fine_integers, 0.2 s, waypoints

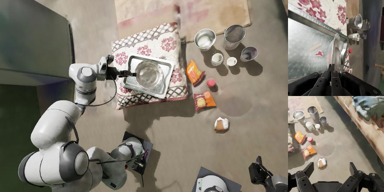R 349 -333 334, 46 -1 -89, 2 -100 2, 88. L 492 357 117, 23 -67 -70, 23 -67 71, 3. Camera 491 -58 961, -11 35 -93, 29 -88 -36
34911,-33268,33393,30369,354,7350,8840,49191,35743,11724,23259,3886,1591,258

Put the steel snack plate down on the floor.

34912,-33269,33395,30368,354,7351,8840,49289,35805,12143,23270,3807,1619,15
